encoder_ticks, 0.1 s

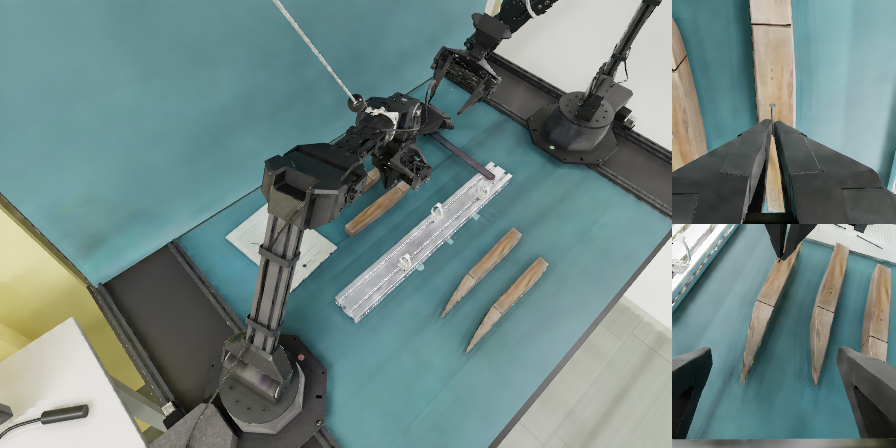R joints -71 1 48 82 73 -150, 200 -192 150, -22 92 -31, 93 29 21, 65. L joints 19 28 -8 0 71 18, 158 21 75, 0 2 -100, -100 -2 0, 0. Camera -211 496 792, 42 -37 -83, -66 -75 0
1240,2061,2599,2986,2877,339,65,2266,2368,1952,2049,2857,2255,0

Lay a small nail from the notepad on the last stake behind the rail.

1240,2061,2599,2986,2877,339,66,2266,2379,1969,2049,2831,2252,0
